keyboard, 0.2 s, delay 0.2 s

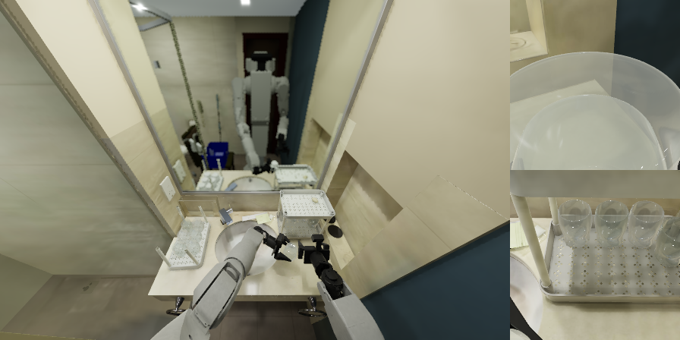R 259 710 331, 0 46 89, 100 0 0, 89. L 191 834 333, 88 18 -45, -46 0 -89, 70. Base. Camera 983, 0 61 79, 100 0 0

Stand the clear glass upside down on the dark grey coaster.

R> a13 f8 s17 k1 q1 L> a3 r3 w6 x13
